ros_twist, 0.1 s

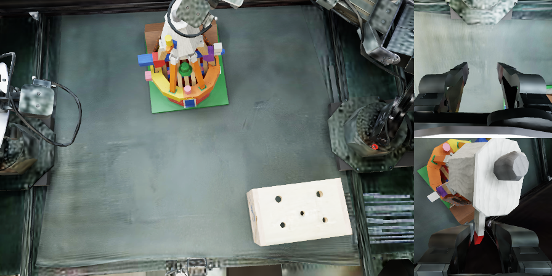R 252 -26 279, 13 32 -94, 41 84 35, 24. L 4 327 273, 0 0 -100, 100 1 0, 38. Camera -191 -26 901, 23 -2 -97, -5 -100 0

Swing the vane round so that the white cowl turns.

right_twist: {linear: {x: 0.018, y: 0.055, z: -0.004}, angular: {x: -0.09, y: -0.22, z: 0.67}}
right_gripper: {position: 0.024}
left_twist: {linear: {x: 0.000, y: 0.000, z: 0.000}, angular: {x: 0.00, y: 0.00, z: 0.00}}
left_gripper: {position: 0.040}
